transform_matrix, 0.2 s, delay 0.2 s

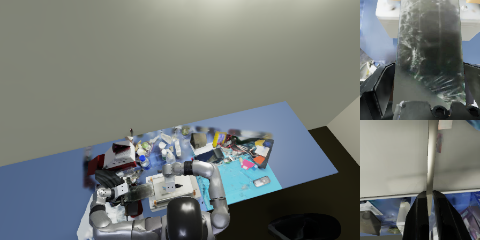R 266 63 116, 22 0 -98, -4 100 -1, 7. L 181 267 105, 13 -67 -73, -98 -19 -1, 72. Camera -87 11 1150, 56 -2 -82, -6 -100 -2
right matrix: -0.975 -0.041 0.217 0.266 -0.043 0.999 -0.003 0.063 -0.216 -0.012 -0.976 0.116; gripper: 0.007
left matrix: 0.135 -0.982 0.134 0.181 -0.722 -0.191 -0.666 0.267 0.679 -0.007 -0.734 0.105; gripper: 0.072

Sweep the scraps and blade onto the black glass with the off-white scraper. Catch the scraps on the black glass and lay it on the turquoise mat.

right matrix: -0.976 0.002 0.216 0.262 0.003 1.000 0.004 0.080 -0.216 0.004 -0.976 0.114; gripper: 0.000
left matrix: 0.136 -0.982 0.135 0.181 -0.721 -0.191 -0.666 0.267 0.679 -0.007 -0.734 0.105; gripper: 0.060
